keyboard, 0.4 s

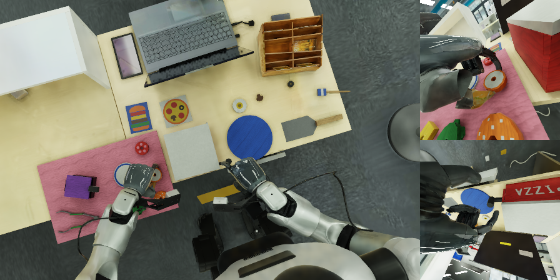R 69 1166 -48, -34 94 7, -53 -25 81, 70, tips 23 94 133, 19 170 137, 2 107 74, -20 110 78, -39 109 74. L -199 1246 -54, 5 100 -1, -6 0 -100, 50, tips 55 -104 119, 62 -161 129, 28 -105 68, 7 -114 72, -12 -119 68. Camera 1263, 0 100 6, 100 0 0

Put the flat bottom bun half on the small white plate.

R> z3 L> a4 r13 x18
